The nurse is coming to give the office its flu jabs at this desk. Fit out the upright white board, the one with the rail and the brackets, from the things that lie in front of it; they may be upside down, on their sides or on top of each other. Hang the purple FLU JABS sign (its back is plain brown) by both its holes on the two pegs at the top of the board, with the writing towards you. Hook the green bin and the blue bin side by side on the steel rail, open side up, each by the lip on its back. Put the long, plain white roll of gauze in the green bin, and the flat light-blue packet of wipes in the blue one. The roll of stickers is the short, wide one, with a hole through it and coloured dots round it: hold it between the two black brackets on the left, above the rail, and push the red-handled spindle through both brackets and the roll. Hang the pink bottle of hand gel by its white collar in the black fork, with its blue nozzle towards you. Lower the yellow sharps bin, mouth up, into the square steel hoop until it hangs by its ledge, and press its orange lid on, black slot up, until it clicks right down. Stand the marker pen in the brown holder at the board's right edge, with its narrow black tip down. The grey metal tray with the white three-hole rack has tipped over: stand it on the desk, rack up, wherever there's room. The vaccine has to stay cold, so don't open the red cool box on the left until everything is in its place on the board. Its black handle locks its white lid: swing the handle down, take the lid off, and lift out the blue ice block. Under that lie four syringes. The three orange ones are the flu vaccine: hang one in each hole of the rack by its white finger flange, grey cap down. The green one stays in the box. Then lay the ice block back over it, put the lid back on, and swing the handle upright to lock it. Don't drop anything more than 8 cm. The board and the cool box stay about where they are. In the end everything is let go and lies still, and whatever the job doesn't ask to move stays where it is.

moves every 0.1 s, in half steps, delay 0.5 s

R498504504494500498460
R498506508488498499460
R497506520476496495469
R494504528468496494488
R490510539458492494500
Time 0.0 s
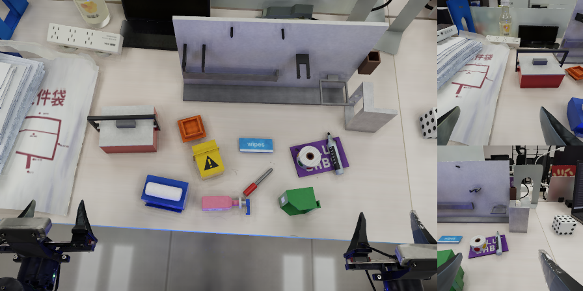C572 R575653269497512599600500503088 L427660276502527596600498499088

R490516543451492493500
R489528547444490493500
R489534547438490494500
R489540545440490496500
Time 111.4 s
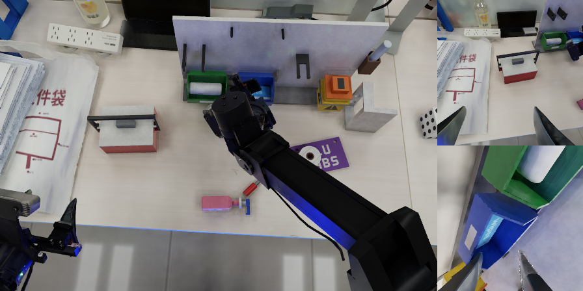C572 R524670337522553582454431557042 L437641276519552583598499479074

R559454404508536568500 L636522530514532491500
R570458402509540578500 L638522528514534491500
R581464405509544586500 L640520528513534489500
R587468409511544587500 L642518528513536489500
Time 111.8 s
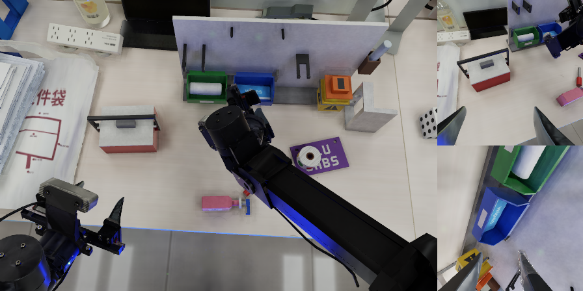C572 R523662325520554582463427558042 L459649280536551578591498459074

R591474413511544586500 L644516530513536487500
R591474415511544586500 L644518530513538489500
R593476416509542586500 L640524528511536489500
R593476416509542584500 L640528526511536489500
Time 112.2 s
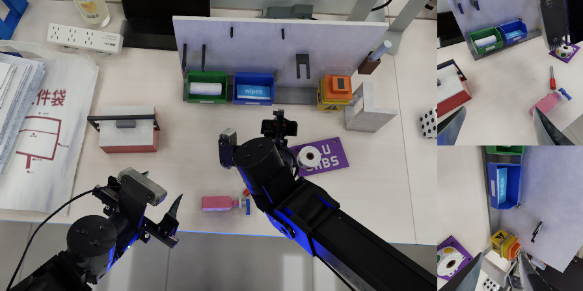C572 R535653306514558580512418557042 L484659284553548570580498440074

R589480419509538582500 L630532524509532489500
R585484419507536578500 L620536525510530491500
R572488428506530570500 L602534524508522494500
R558490434504526562500 L587532521506518494500
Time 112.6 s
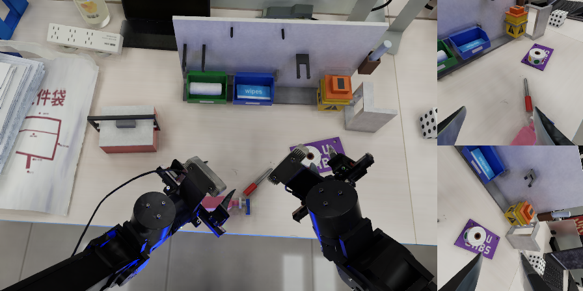C572 R553647289506557582566436540042 L510666290570543557564498423074

R541492450503518548500 L567524518504512494500
R528494460502512536500 L551518515504508496500
R513500475501504522500 L533506510504504498500
R503500486501502514500 L522498505
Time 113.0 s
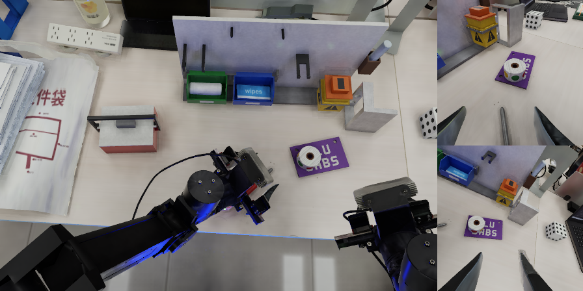C572 R571642274500552585595474516042 L532676296581538545549498413074

R498502496498500508500 L512494501
L506494500
L504496498
L504496498
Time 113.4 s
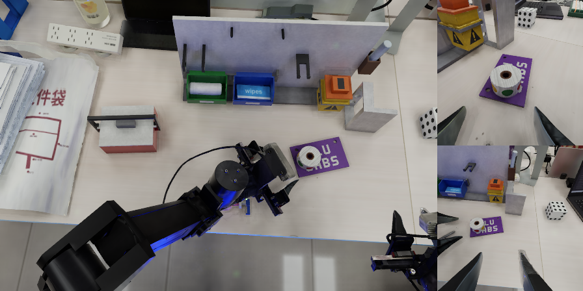C572 R578640267498549587600497504042 L542682299583537541545498411074

L504496498
L504496498
L502496498
hold
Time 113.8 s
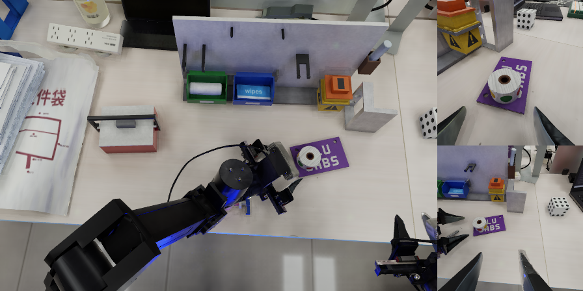C572 R578640266496550587600500504042 L543681299584536541545499411074

hold
hold
hold
hold
